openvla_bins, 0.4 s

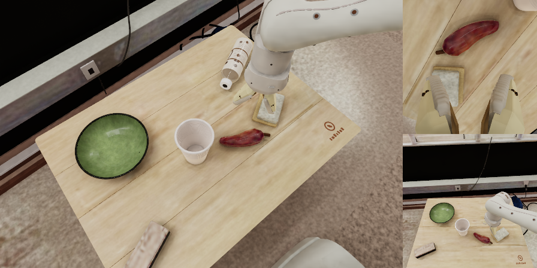R 141 -76 691, -5 45 89, -96 -28 9, 82. Camera 705, -1 -46 -89

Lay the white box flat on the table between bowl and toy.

178 105 178 126 139 133 188
